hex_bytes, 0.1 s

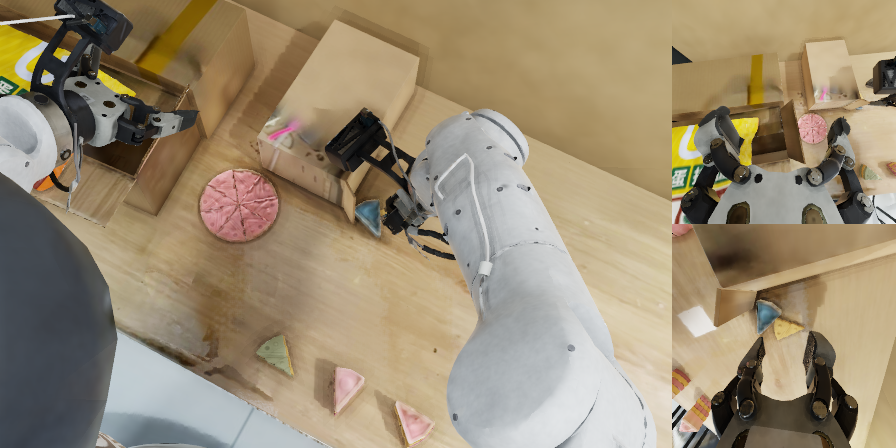R 86 922 395, -20 95 24, 67 -5 74, 55. L -207 750 467, 48 56 68, 82 0 -58, 120. Camera 965, 0 93 37, 100 0 0

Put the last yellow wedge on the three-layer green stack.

7F68268178077F87C388D800800800800800800000
